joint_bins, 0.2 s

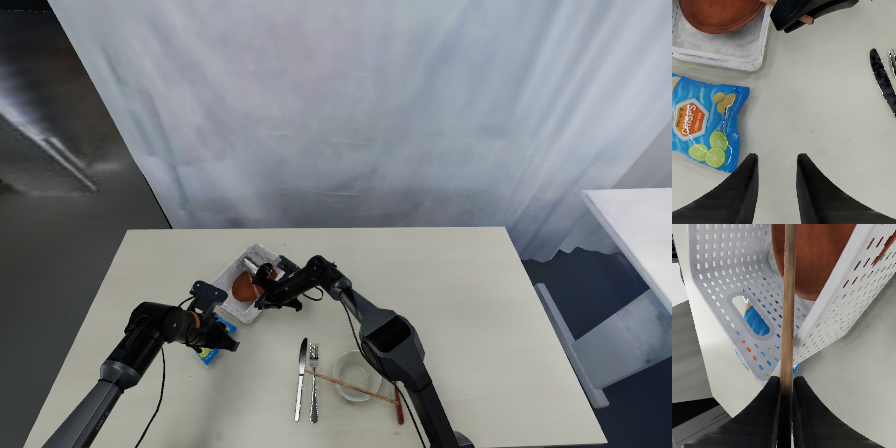R joints 35 137 -112 55 56 11, 384 134 107, -6 76 -65, -10 -65 -75, 6. L joints -14 72 -57 -7 60 13, 261 201 206, 34 -16 -93, -44 -90 0, 19. Camera -68 -34 955, 66 -4 -75, -3 -100 3

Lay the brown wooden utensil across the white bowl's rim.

128 127 129 129 129 128 0 128 128 128 128 128 128 52
